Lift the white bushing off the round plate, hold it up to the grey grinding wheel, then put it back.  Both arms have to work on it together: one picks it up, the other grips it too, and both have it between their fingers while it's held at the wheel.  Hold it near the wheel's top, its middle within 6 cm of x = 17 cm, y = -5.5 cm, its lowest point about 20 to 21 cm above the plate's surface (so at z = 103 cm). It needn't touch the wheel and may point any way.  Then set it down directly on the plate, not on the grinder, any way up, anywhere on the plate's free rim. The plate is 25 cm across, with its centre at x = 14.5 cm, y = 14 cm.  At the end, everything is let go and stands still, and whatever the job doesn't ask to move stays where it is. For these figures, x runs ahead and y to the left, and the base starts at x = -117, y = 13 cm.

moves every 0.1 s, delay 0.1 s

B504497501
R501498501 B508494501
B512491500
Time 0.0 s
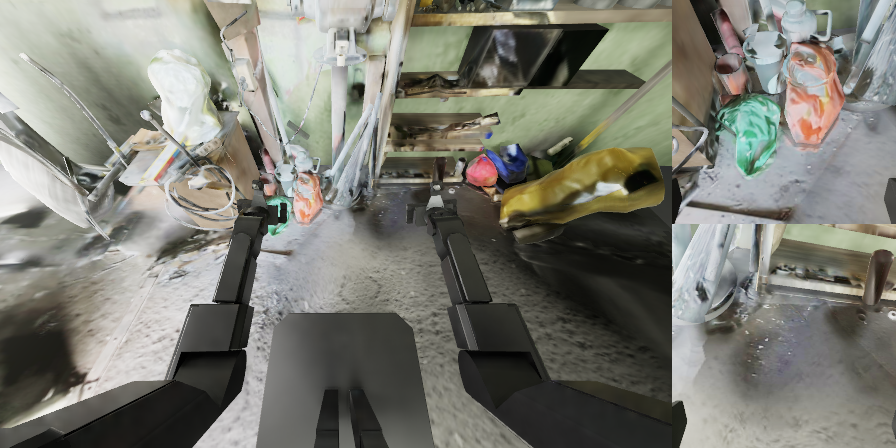C559 R577632352509555583598482501099e585605235 L443630351493554584599513500099e436606234

B516489500
B517487500
B518487501
B517487501
B517487501
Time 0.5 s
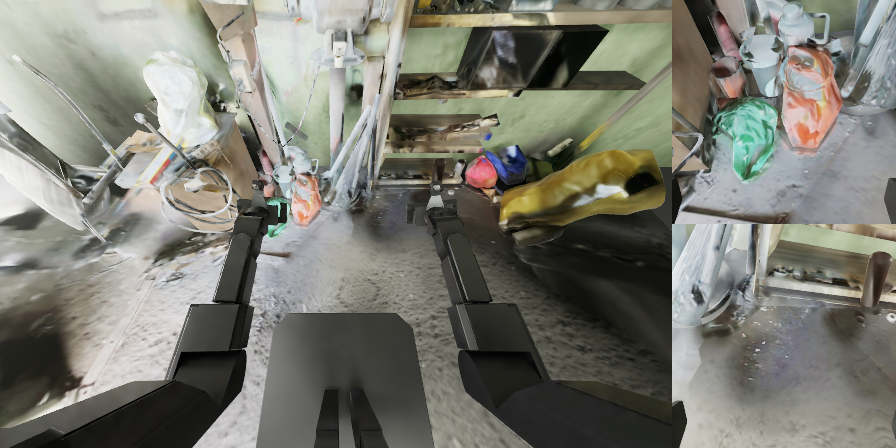C559 R577632352509555583598482501099e584605235 L443630351493554584599513500099e436606234

B517487501
B517487500
B517487500
B517487501
B517487501
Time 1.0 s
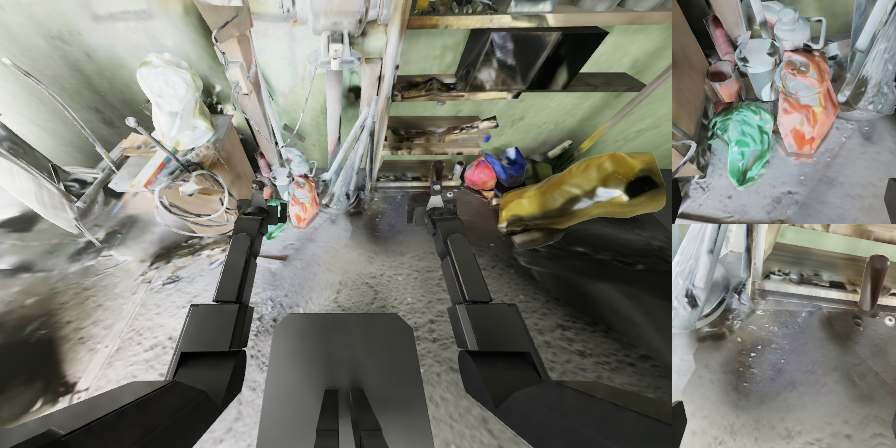C559 R577632352509555583598482501099e584605235 L443630351493554584599513500099e436606234

B517487501
B518487501
B518487501
B518487501
B517487501
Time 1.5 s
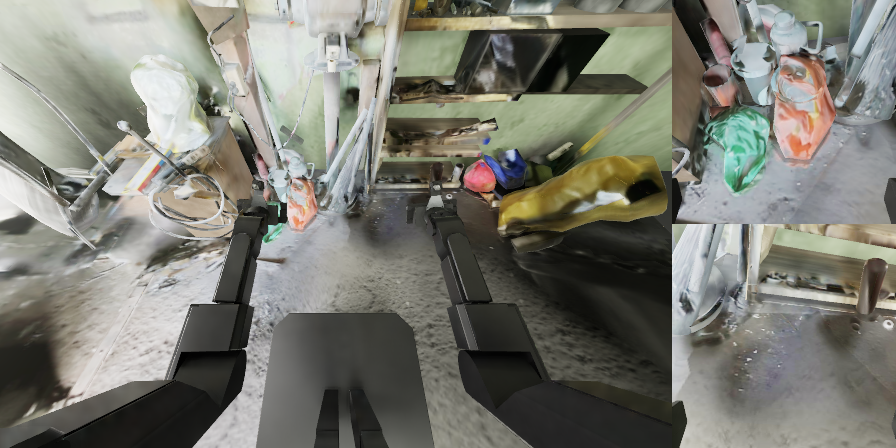C559 R577632352509555583598482501099e584605235 L443630351493554584599513500099e436606234

B517487501
B517487501
B517487501
B517487501
B517487501
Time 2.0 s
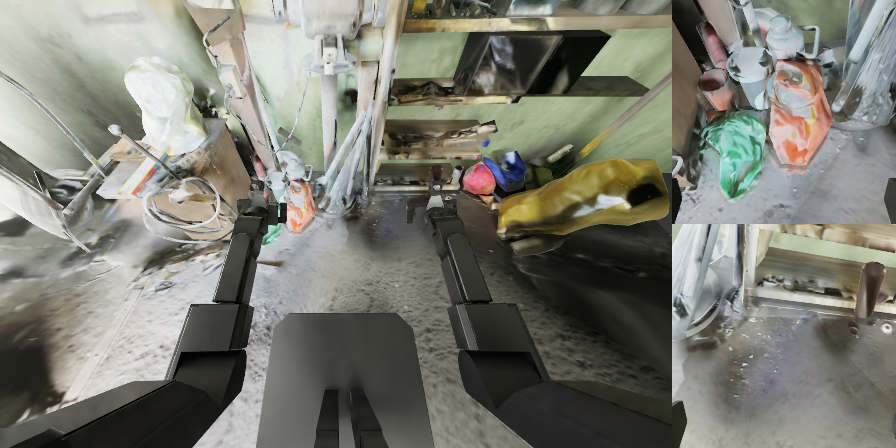C559 R577632352509555583598482501099e584605235 L443630351493554584599513500099e436606234

B517487501
B517487500
B517486501
B518486501
B518486501
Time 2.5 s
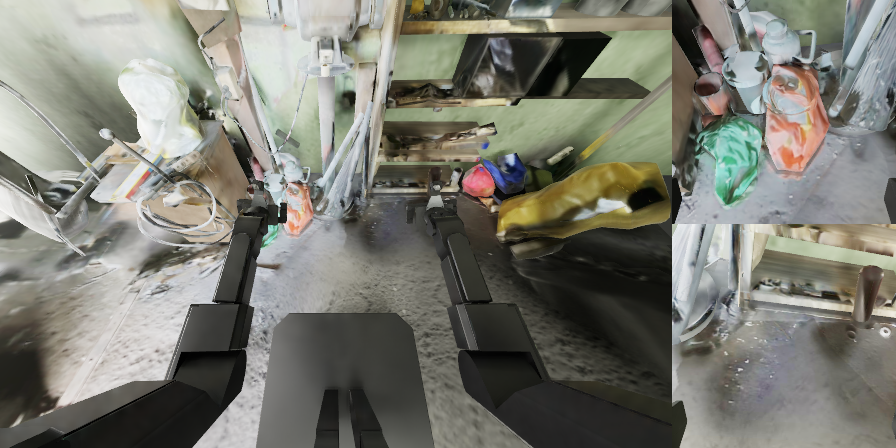C559 R577632352509555583598482501099e584605235 L443630351493554584599513500099e436606234

B518487501
B518487501
B517487501
B517487501
B517487501
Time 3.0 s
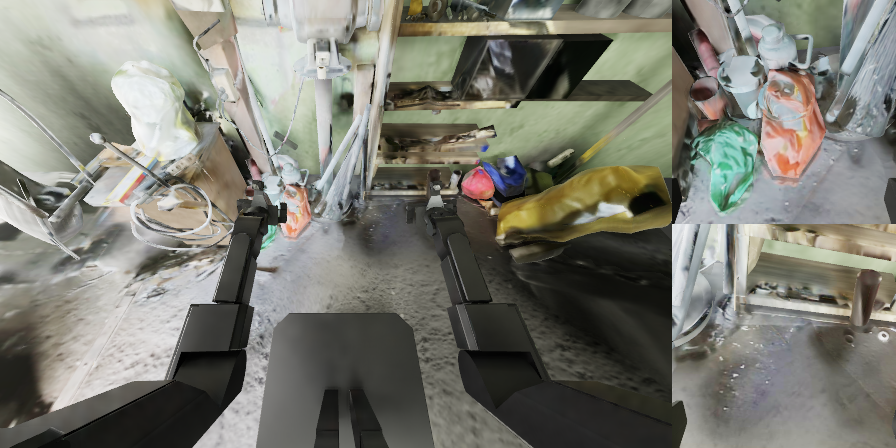C559 R577632352509555583598482501099e584605235 L443630351493554584599513500099e436606234

B517487501
B517487501
B517487500
B517487500
B517487501
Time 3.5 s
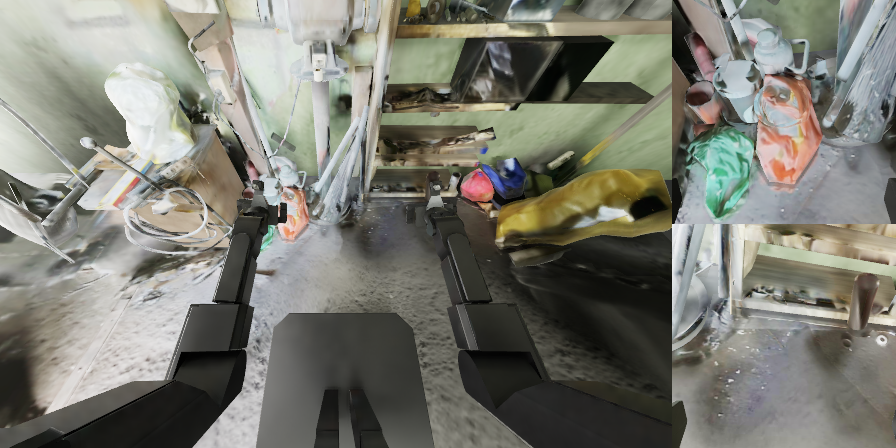C559 R577632352509555583598482501099e584605235 L443630351493554584599513500099e436606234

B517487501
B517487501
B517487501
B517487501
B518487501
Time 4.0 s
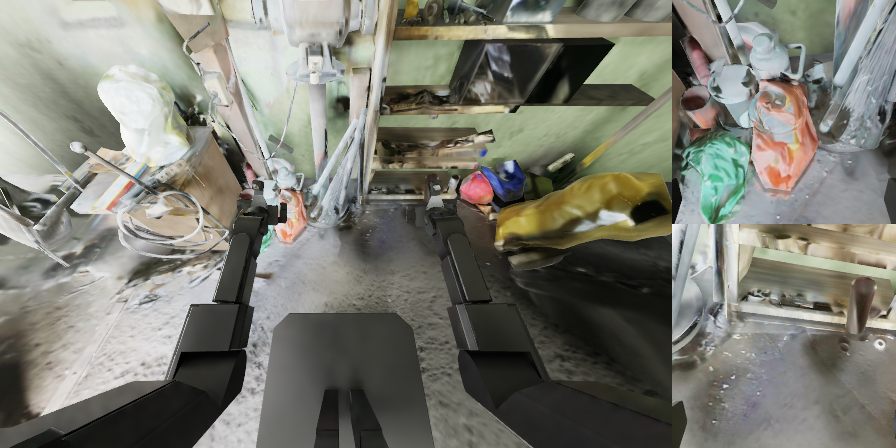C559 R577632352509555583598482501099e584605235 L443630351493554584599513500099e436606234

B518487501
B518487501
B517486501
B517486501
B517486501
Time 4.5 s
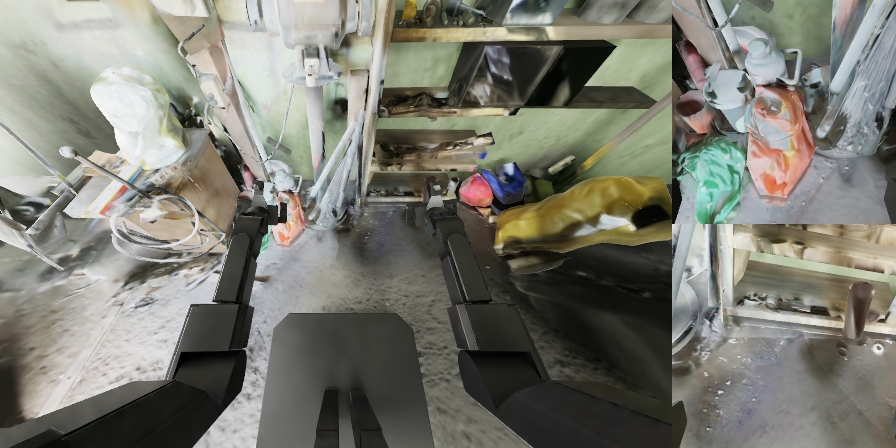C559 R577632352509555583598482501099e584605235 L443630351493554584599513500099e436606234

B517487500
B517487500
B517487501
B517487501
B517487501
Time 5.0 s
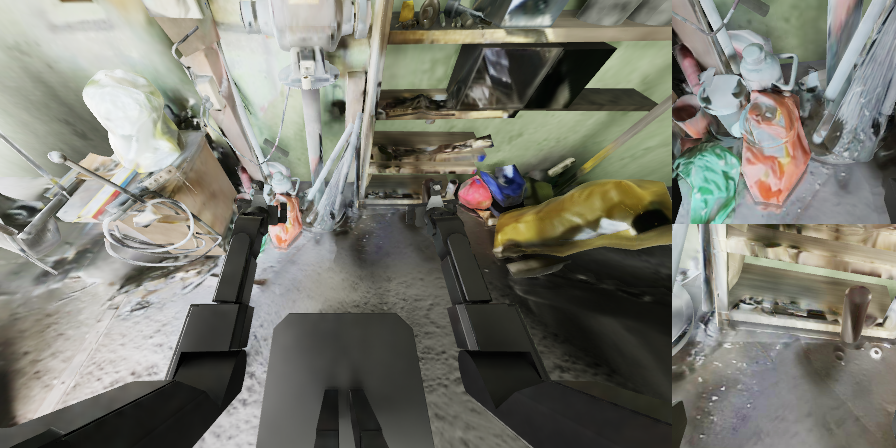C559 R577632352509555583598482501099e584605235 L443630351493554584599513500099e436606234

B517487501
B518487501
B518487501
B518487501
B517487501
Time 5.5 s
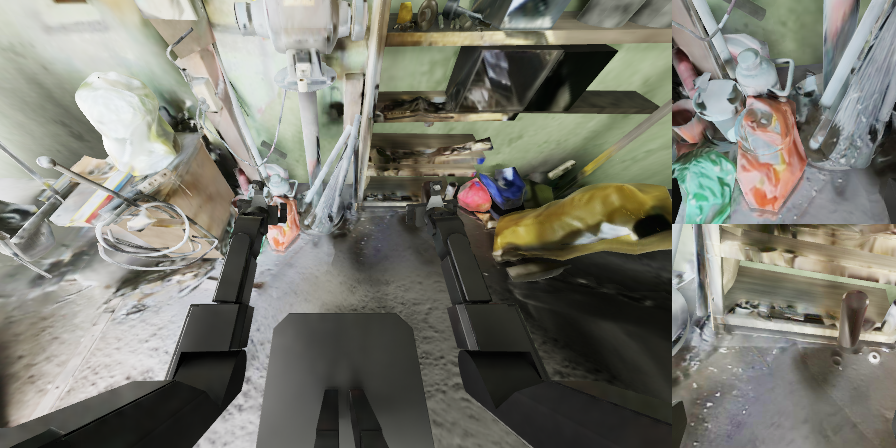C559 R577632352509555583598482501099e584605235 L443630351493554584599513500099e436606234

B517487501
B517487501
B517487501
B517487501
B517487501
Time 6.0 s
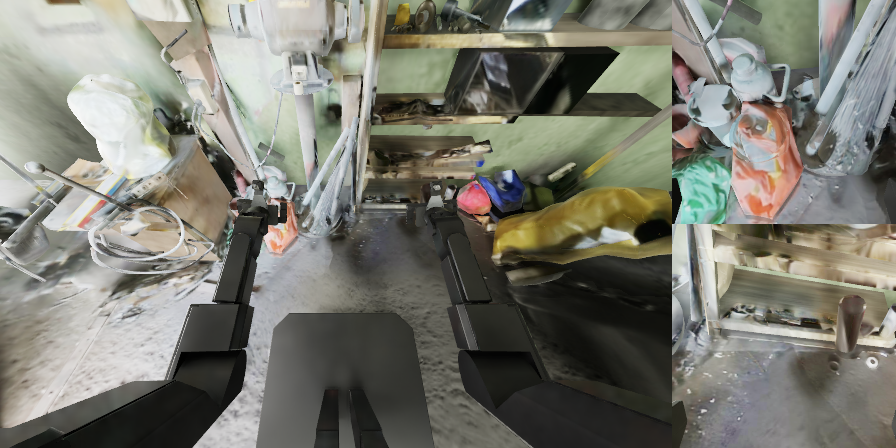C559 R577632352509555583598482501099e584605235 L443630351493554584599513500099e436606234

B517487501
B517487500
B517487501
B517486501
B517486501
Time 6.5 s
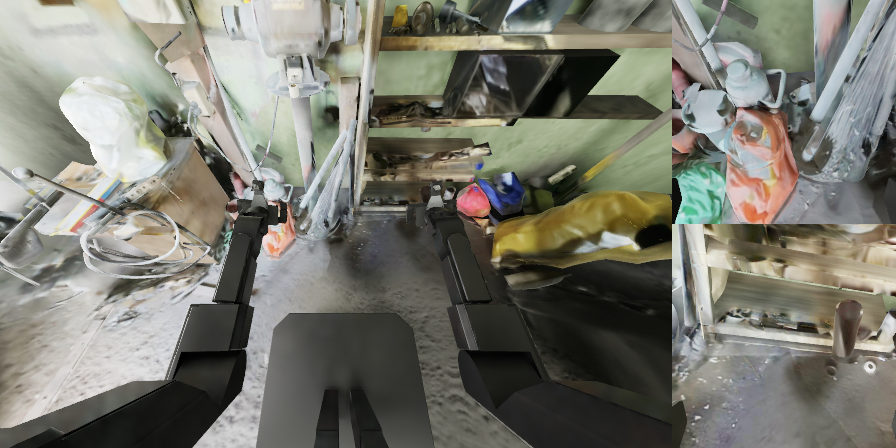C559 R577632352509555583598482501099e584605235 L443630351493554584599513500099e436606234

B517486501
B518487501
B518487501
B518487501
B517487501
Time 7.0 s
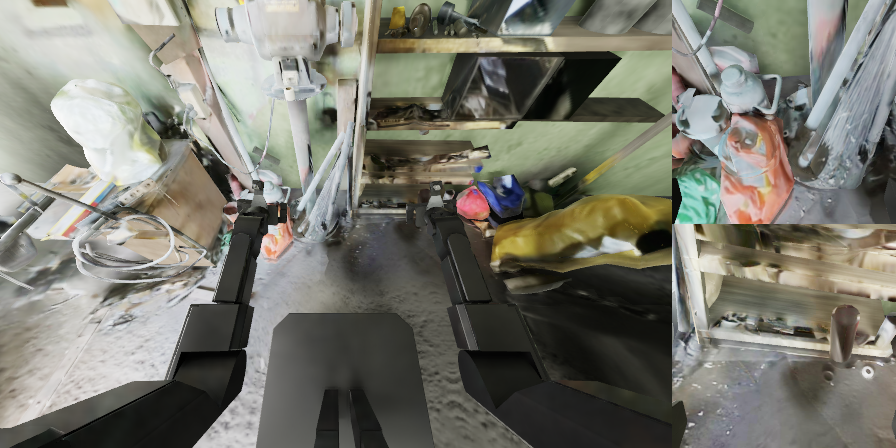C559 R577632352509555583598482501099e584605235 L443630351493554584599513500099e436606234

B517487501
B517487500
B517487500
B517487501
B517487501
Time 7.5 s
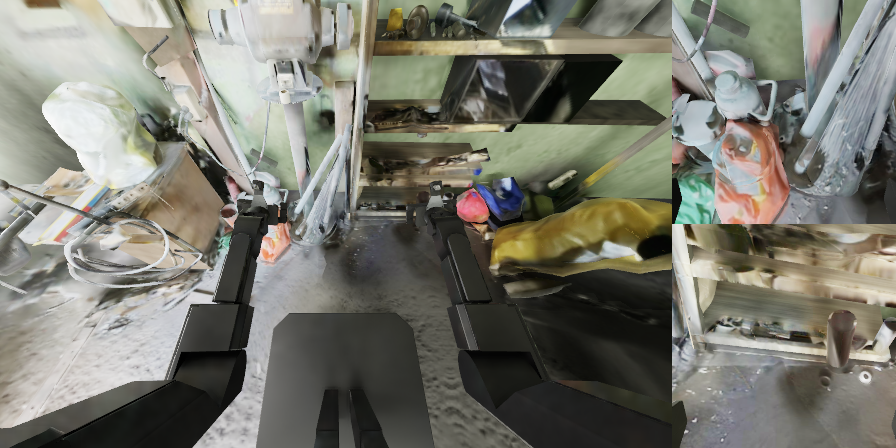C559 R577632352509555583598482501099e584605235 L443630351493554584599513500099e436606234

B517487501
B517487501
B517487501
B517487501
B517487501
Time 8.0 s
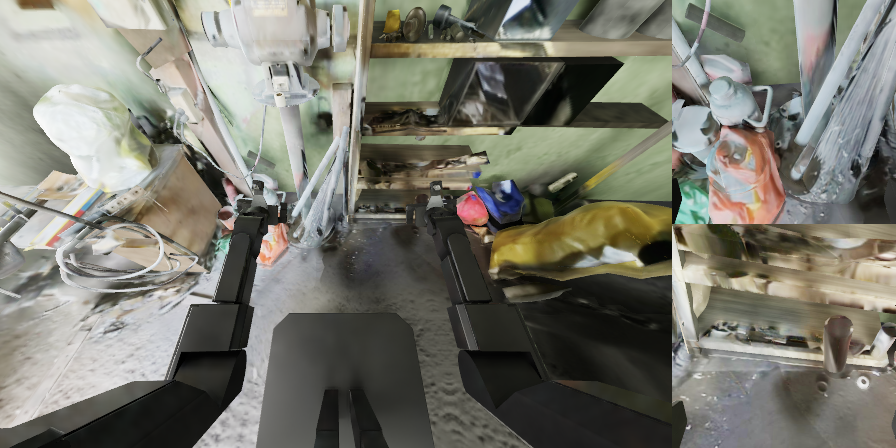C559 R577632352509555583598482501099e584605235 L443630351493554584599513500099e436606234

B518487501
B518487501
B518486501
B517486501
B517486500
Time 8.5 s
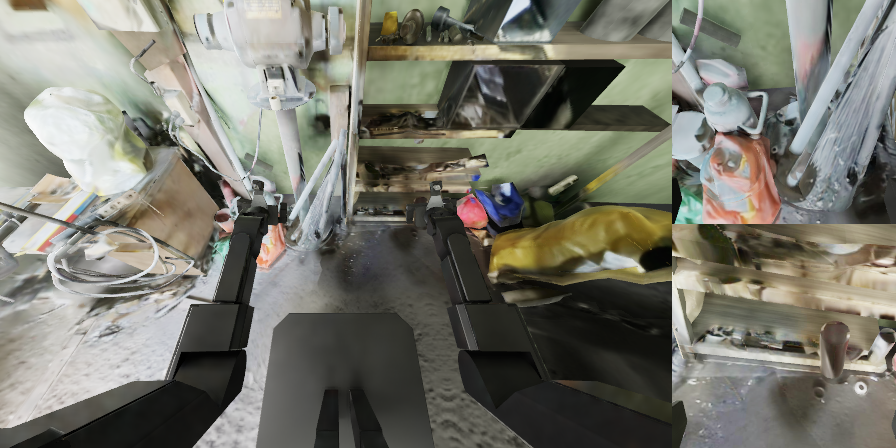C559 R577632352509555583598482501099e584605235 L443630351493554584599513500099e436606234

B517487500
B517487501
B517487501
B517487501
B517487501
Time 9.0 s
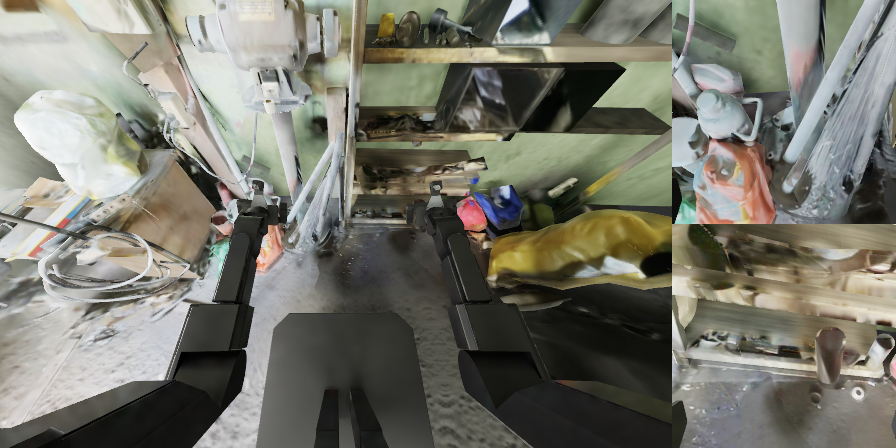C559 R577632352509555583598482501099e584605235 L443630351493554584599513500099e436606234

B517487501
B517487501
B517487501
B517487501
B517487501
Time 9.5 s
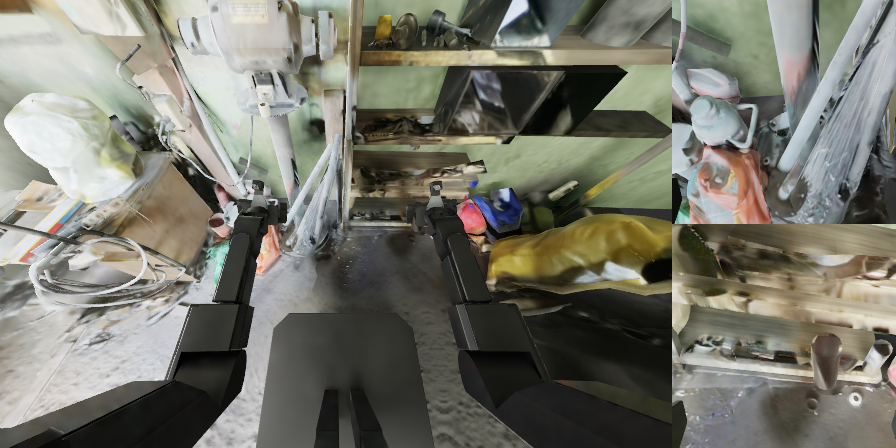C559 R577632352509555583598482501099e584605235 L443630351493554584599513500099e436606234

B518487501
B518487501
B518487500
B517487500
B517486501
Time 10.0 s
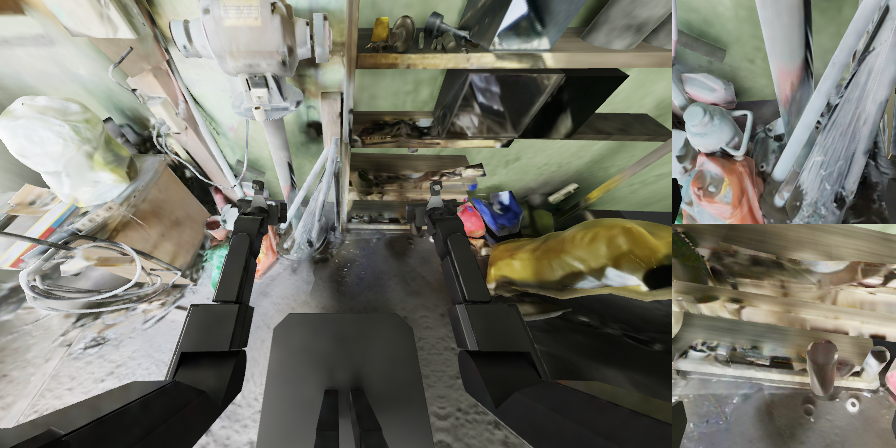C559 R577632352509555583598482501099e584605235 L443630351493554584599513500099e436606234

B517486501
B517486501
B517487501
B517487501
B517487501
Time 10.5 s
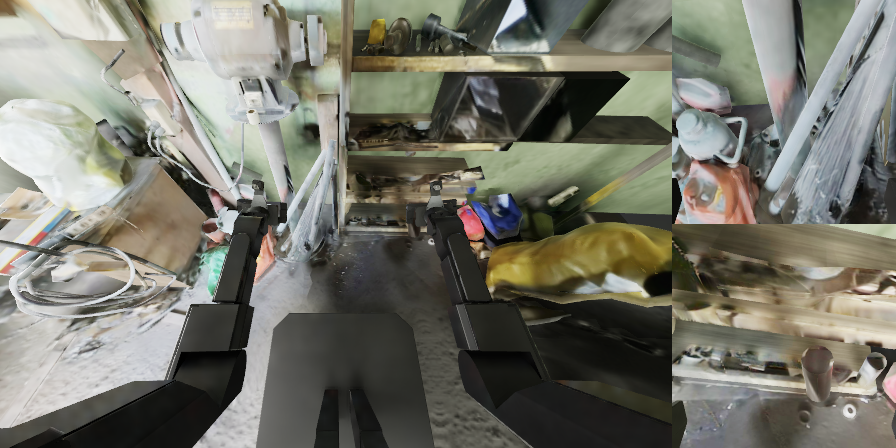C559 R577632352509555583598482501099e584605235 L443630351493554584599513500099e436606234

B517487501
B517487501
B517487501
B517487501
B517487501
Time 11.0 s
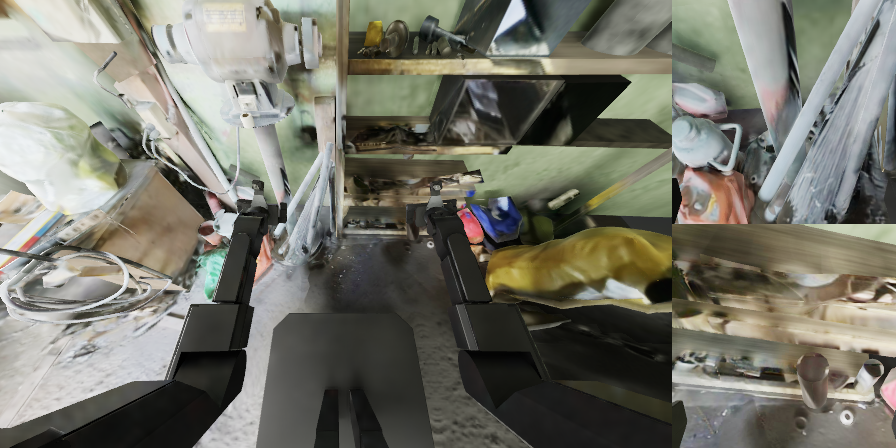C559 R577632352509555583598482501099e584605235 L443630351493554584599513500099e436606234

B518487500
B518487500
B518487501
B517487501
B517487501
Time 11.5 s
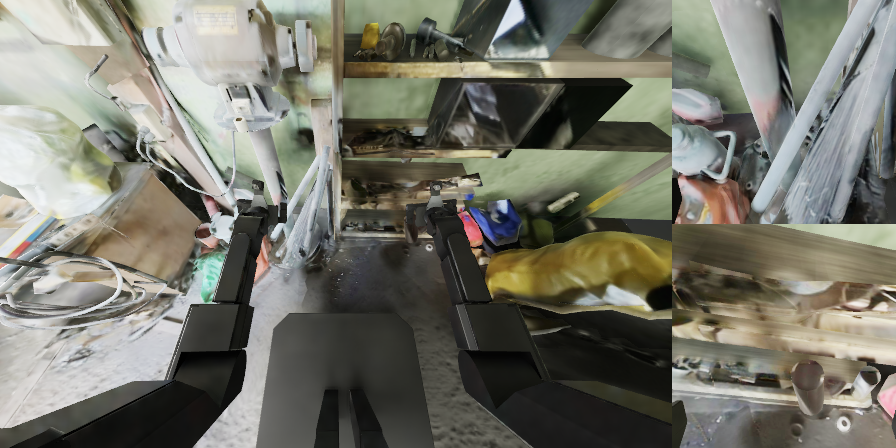C559 R577632352509555583598482501099e584605235 L443630351493554584599513500099e436606234

B517487501
B517487501
B517486501
B513489501
B509492500
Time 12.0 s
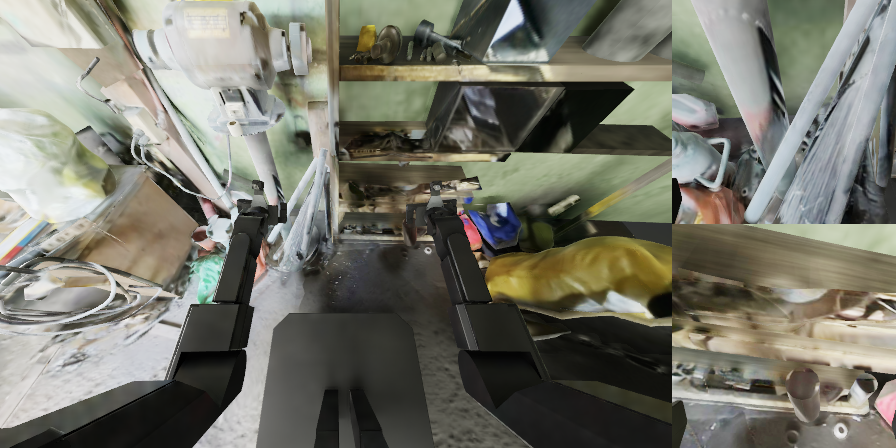C559 R577632352509555583598482501099e584605234 L443630351493554584599513500099e435606233

B505495500
hold
hold
hold
R493491502502498499500 L498493500501500500500
R487481504504496497500 L496486500502500499500
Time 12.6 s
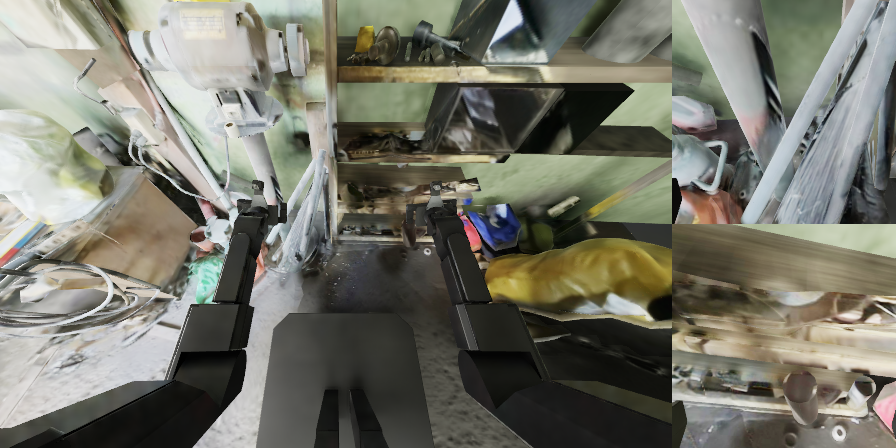C559 R577631352509555583598481502099e584605235 L443630351493554584599513499099e435606234

R479465508508493495493 L494473502504500498493
R470455510510491494493 L490466502506500499493
R466447513512490494490 L485460503507499499489
R464441515514489494494 L484458502507499499494
R463437517515489494490 L485456503508500499490
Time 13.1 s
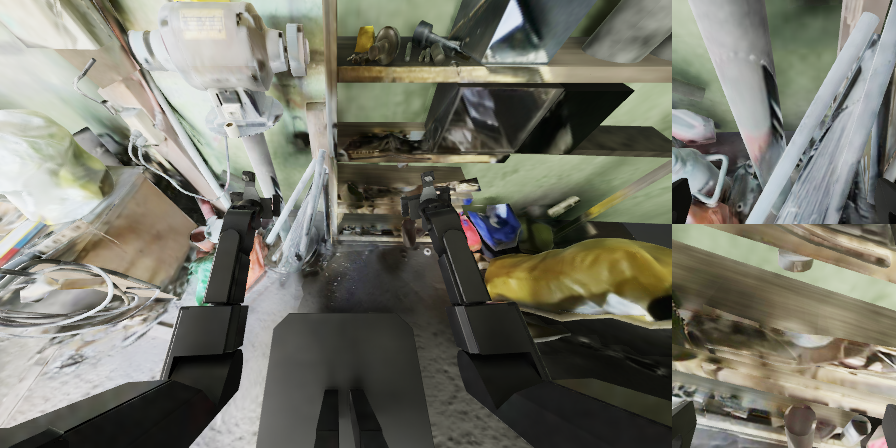C559 R563612356501542591595471513085e584605239 L440616352496548588600509500084e433605233

R463438515515489494494 L486456503507500499494
R464440515514489494491 L484457504507500499490
R464441514514489494494 L486453507508500498494
R465440514515489494491 L484452508508500499490
R465441514515488494494 L486452508509500499494
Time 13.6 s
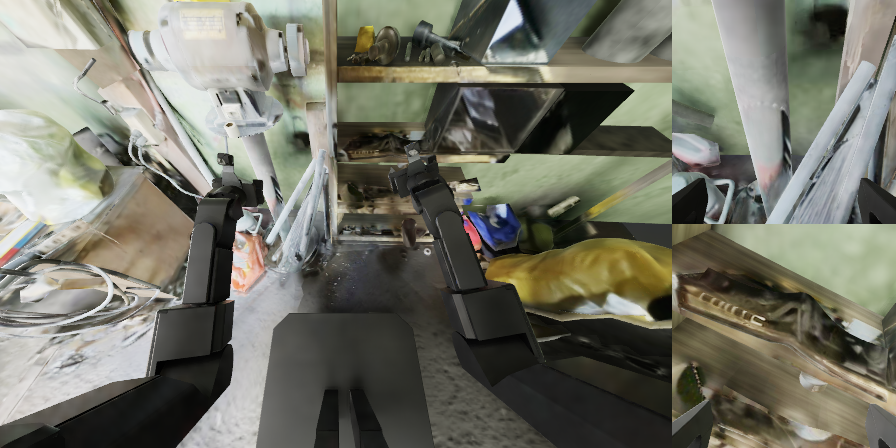C559 R545587363486522596588459522070e584602250 L434598353498540592600505500069e429603236

R466442514515488495491 L485454508508500499495
R467443514515489495494 L486455509508500498500
R467444514515489495493 L485454512508500498500
R465444514515488495500 L486455513508500498500
R470453513513489496500 L488465513506500500500
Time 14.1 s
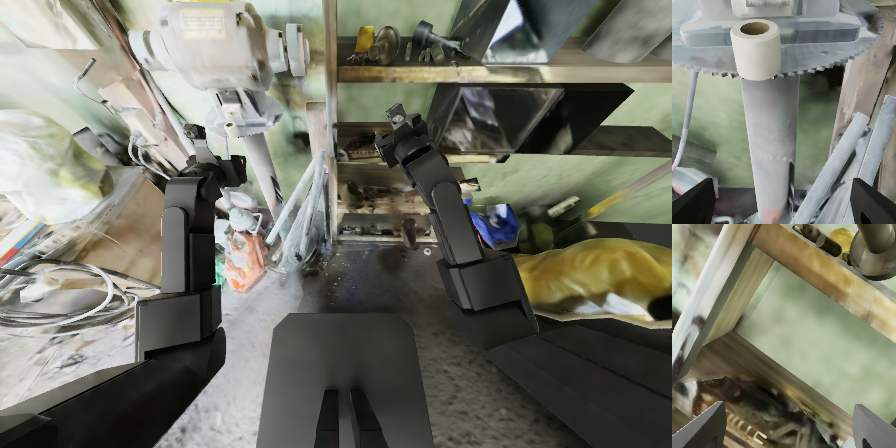C559 R529561369467499594580446528058e584597265 L429581358500531595600500500066e426601242

R475463512510490497500 L491474513505500500500
R479475513507492497500 L493481513504500499500
R487486510504495498500 L493489509
R486483511505494499500 L493495509
R482482511506491499500 L494499509
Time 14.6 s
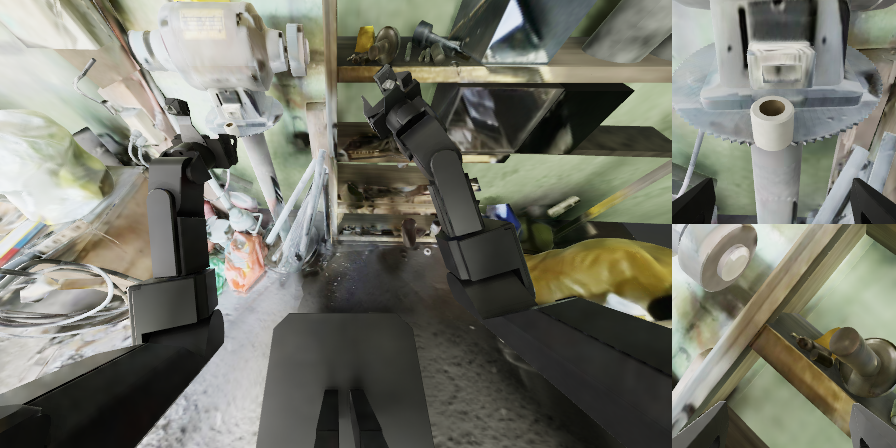C559 R520548373454488588574440531058e583590277 L428575362501527596600500499066e424599247

R482480513506491498500 L495498511
R489484511504495499500 L496497509
R490491510503495499500 L496498505
R490495509502494499500 L497499503
R491494509502494499500 L497499502
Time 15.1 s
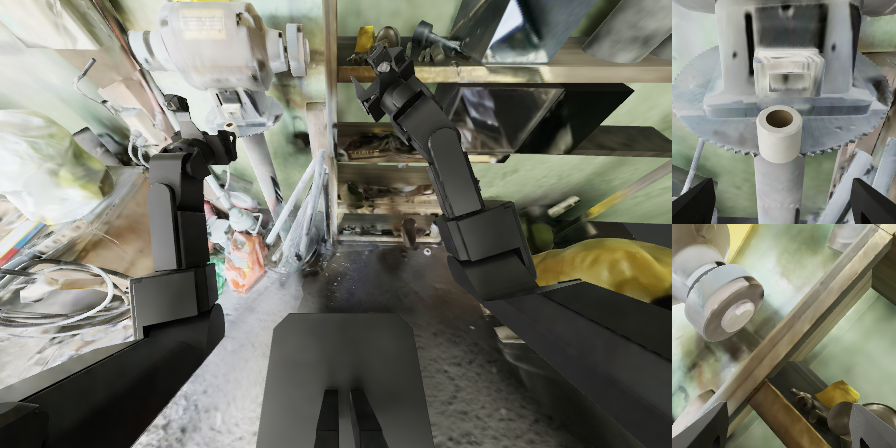C559 R514541376444482581569436534058e583586283 L427574364500527596600499500066e424599249

R494492508502496500500 L497499502
R495496507501497499500 L497499502
R496499505 L498498502
R496498505500497500500
R496497506501495500500
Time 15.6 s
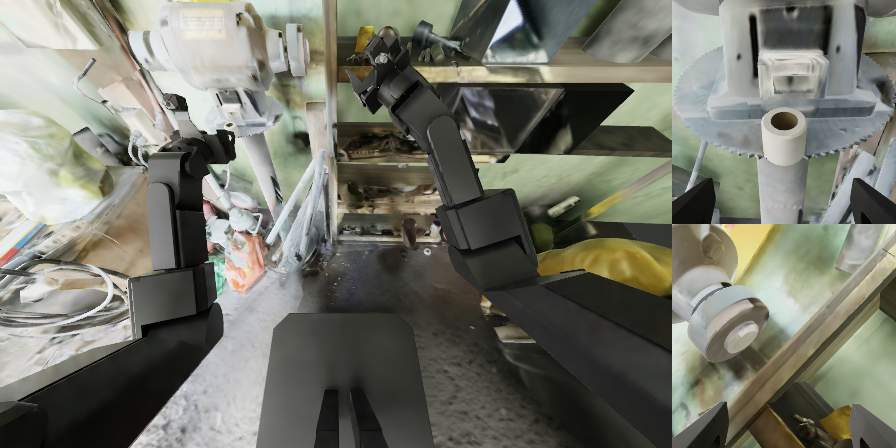C559 R511538378439479577567435536058e583583287 L426574365500526596600500500066e423599249

R496496508502496499500
R498498508501498499500
R500501505
R501503504
R501502503
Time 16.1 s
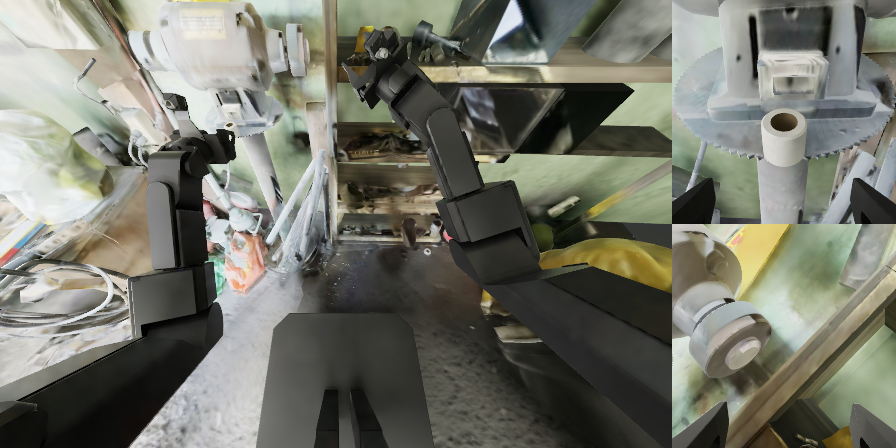C559 R510537379437478574566435537058e583581288 L426574365500527596600500500066e423599250

R501502503
R501501503
R501501502
hold
hold
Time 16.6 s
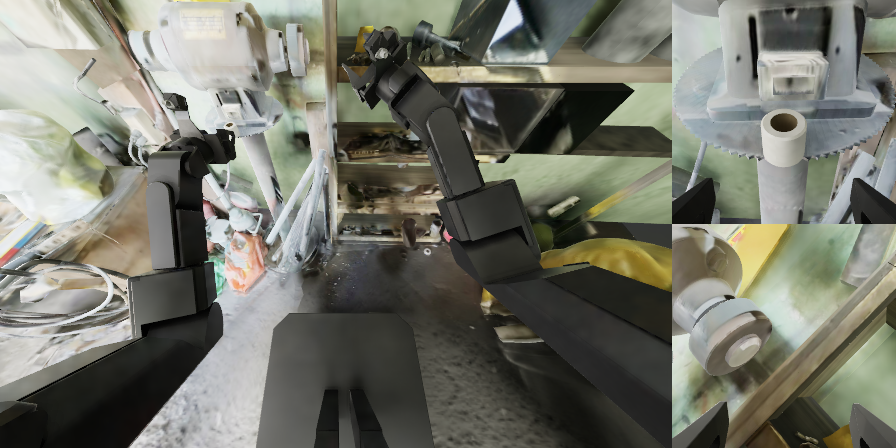C559 R510537379437478574566434537058e583581289 L426574365500526596600500500066e423598251

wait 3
L500503513
L501506524
L500506522
L501508517
L501509515
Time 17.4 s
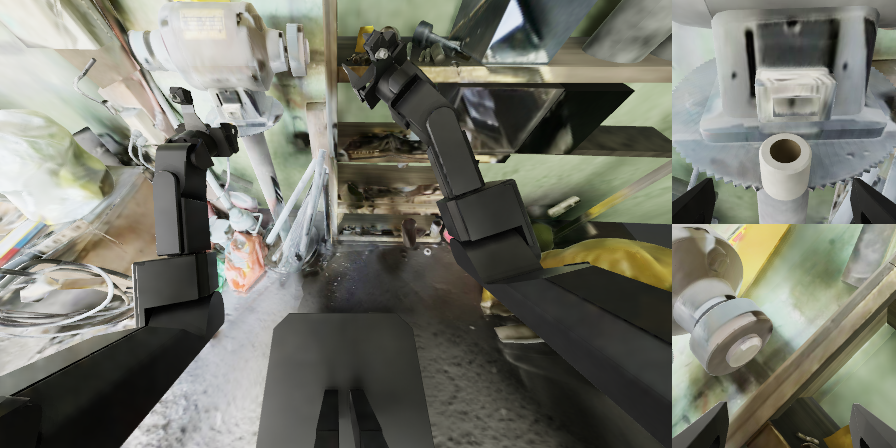C559 R510537379437479574566434537058e584581289 L426575372500526597600500500066e423596256

L502508516
L503506514
L503506511
L503507508
L503505508
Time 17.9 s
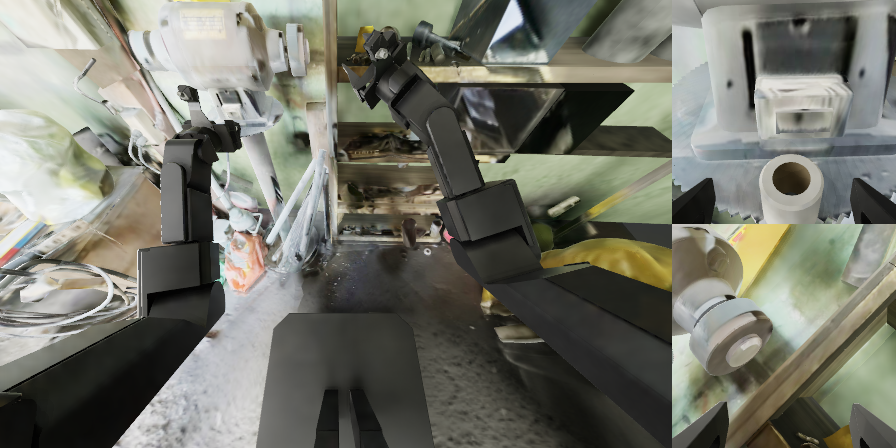C559 R510537379437479574566434537058e584581289 L425577378500526597600500500066e423595260

L504505508
L504504508
L504504507
L504504504
L505503502
